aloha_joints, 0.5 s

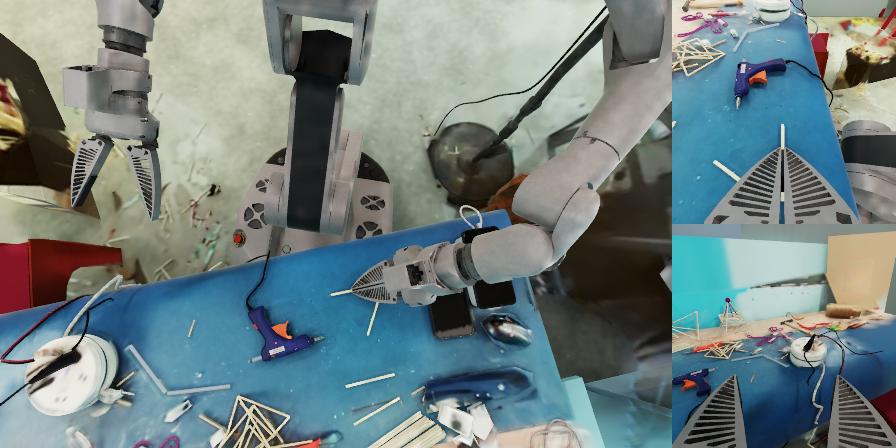R joints -144 5 8 -166 5 -24 6, 211 -261 180, 92 -1 -38, -2 -100 -2, 119. L joints 84 67 5 -121 -27 33 -47, 267 161 19, 24 -62 -75, -93 -37 0, 0. Base. Camera 300 120 765, -20 -3 -98, -17 99 0
[1.472, 1.161, 0.082, -2.110, -0.469, 0.568, -0.826, 0.00, -2.520, 0.084, 0.136, -2.893, 0.085, -0.415, 0.105, 0.99, 0.000, 0.000, 0.000]

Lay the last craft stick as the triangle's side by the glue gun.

[1.472, 1.162, 0.083, -2.110, -0.465, 0.574, -0.823, 0.10, -2.520, 0.084, 0.136, -2.893, 0.085, -0.415, 0.105, 0.99, 0.000, 0.000, 0.000]
